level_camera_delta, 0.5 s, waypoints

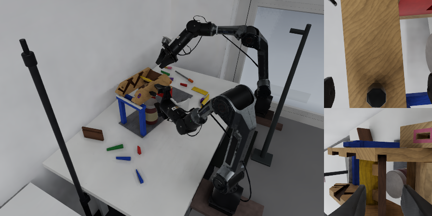R -4 517 970, -68 60 -41, 39 78 49, 33. L -18 574 794, -50 3 87, -2 100 -5, 88. Camera 775, 0 63 78, 100 0 0

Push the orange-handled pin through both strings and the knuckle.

R500500500500500500499 L504492498504501499501
